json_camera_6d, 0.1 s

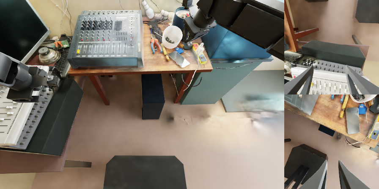R 189 -227 518, -13 27 96, 89 -39 23, 20. L -345 -8 452, 2 32 95, 1 95 -32, 59. Base. Camera 611, 0 -50 -87
{"right": {"position": [0.189, -0.227, 0.518], "rotation": [-0.436, -0.880, 0.187, 0.891, -0.392, 0.228], "gripper": 0.020}, "left": {"position": [-0.345, -0.008, 0.452], "rotation": [1.000, -0.020, -0.014, 0.015, 0.947, -0.320], "gripper": 0.059}, "base": [0.000, 0.000, 0.000]}

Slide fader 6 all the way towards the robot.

{"right": {"position": [0.189, -0.227, 0.518], "rotation": [-0.436, -0.880, 0.187, 0.891, -0.393, 0.228], "gripper": 0.020}, "left": {"position": [-0.345, -0.008, 0.452], "rotation": [1.000, -0.022, -0.013, 0.017, 0.947, -0.320], "gripper": 0.060}, "base": [0.009, -0.003, 0.000]}
